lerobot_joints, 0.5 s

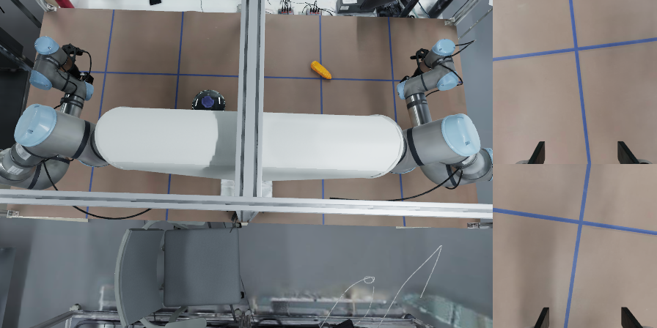R joints 84 -91 93 -93 131 -4, 471 -810 168, -9 -8 -99, 14 -99 6, 87. L joints -85 -82 -99 -93 -134 0, 441 805 198, -3 4 -100, -12 -99 -4, 88. Camera -248 11 1616, 21 -1 -98, 2 -100 1
{"right_j1.pos": 83.9, "right_j2.pos": -91.4, "right_j3.pos": 93.0, "right_j4.pos": -92.6, "right_j5.pos": 130.6, "right_j6.pos": -3.9, "right_grip.pos": 99, "left_j1.pos": -84.9, "left_j2.pos": -82.1, "left_j3.pos": -99.2, "left_j4.pos": -92.8, "left_j5.pos": -133.9, "left_j6.pos": 0.1, "left_grip.pos": 100}

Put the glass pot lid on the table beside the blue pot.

{"right_j1.pos": 83.9, "right_j2.pos": -91.4, "right_j3.pos": 93.0, "right_j4.pos": -92.6, "right_j5.pos": 130.6, "right_j6.pos": -3.9, "right_grip.pos": 99, "left_j1.pos": -67.5, "left_j2.pos": -81.2, "left_j3.pos": -114.5, "left_j4.pos": -94.9, "left_j5.pos": -130.8, "left_j6.pos": -25.6, "left_grip.pos": 100}
